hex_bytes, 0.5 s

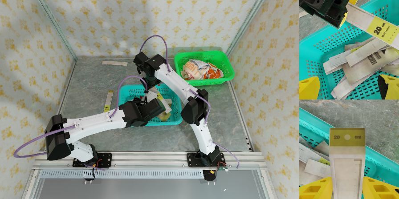R 10 693 491, 0 96 28, 83 -15 53, 34. L -21 664 358, 5 65 75, 92 27 -30, 65. Camera 855, 0 87 50, 100 0 0

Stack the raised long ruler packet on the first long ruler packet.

7C181379C89F83BC80AF28057F97FF80280B8064E5
